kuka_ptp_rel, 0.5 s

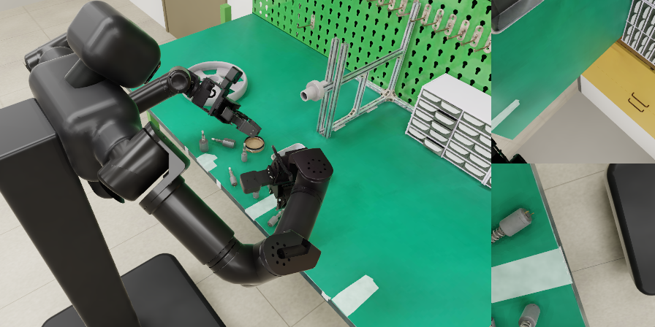R joints -29 -52 41 -99 30 -43 77, 389 -205 113, 3 26 -97, 28 92 26, 50. L joints -13 19 -11 -103 51 59 -31, 467 11 189, 30 -93 -22, -65 -37 67, 31. Camera -158 -785 1059, 42 57 -71, 81 -59 0

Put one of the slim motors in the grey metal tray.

R: PTP_REL {A1 -5.35, A2 4.04, A3 5.35, A4 2.37, A5 11.34, A6 -14.40, A7 -0.47}
R: GRIP(47.9)
L: PTP_REL {A1 1.83, A2 -3.45, A3 0.60, A4 6.08, A5 9.15, A6 -4.61, A7 3.52}
L: GRIP(30.5)
